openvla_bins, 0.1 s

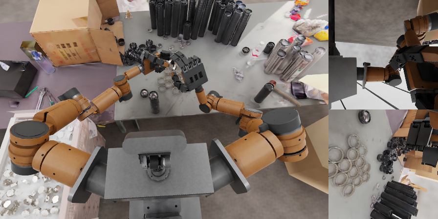R 64 -249 1094, -58 -38 72, -18 92 34, 85, tips -93 -67 155, -127 -154 154, -104 -175 151, -37 -90 43, -19 -109 35. L 36 -262 1098, 72 51 -47, 61 -13 78, 50, tips -95 71 151, -114 137 147, -81 146 151, -37 91 43, -18 109 35. Camera 1251, -2 -45 -89

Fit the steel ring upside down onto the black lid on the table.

131 130 126 128 128 128 142 128 128 128 128 128 128 128 128 128 128 128 128 128 128 128 128 128 128 128 128 128 80 128 128 128 128 128 128 128 128 128 128 128 128 128 128 128
